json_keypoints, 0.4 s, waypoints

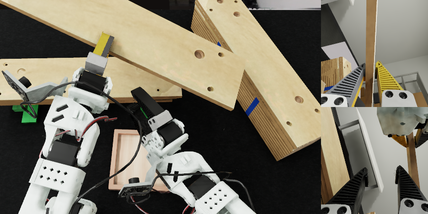R 178 18 190, 79 61 7, 12 -27 96, 26. L 232 56 257, 97 -24 6, -13 -26 96, 8. Camera -13 -6 573, 43 -3 -90, 0 -100 3
{"right": {"points": [83.9, -55.9, 181.1, 175.6, 23.7, 167.7, 181.2, 11.4, 211.6]}, "left": {"points": [115.9, 84.3, 249.6, 230.4, 52.0, 270.5, 233.9, 59.3, 243.7]}}

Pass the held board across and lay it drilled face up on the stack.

{"right": {"points": [92.1, -58.0, 194.6, 191.2, 13.2, 191.8, 190.0, 2.2, 235.8]}, "left": {"points": [118.9, 83.9, 240.6, 235.1, 52.8, 247.2, 235.7, 57.5, 227.7]}}
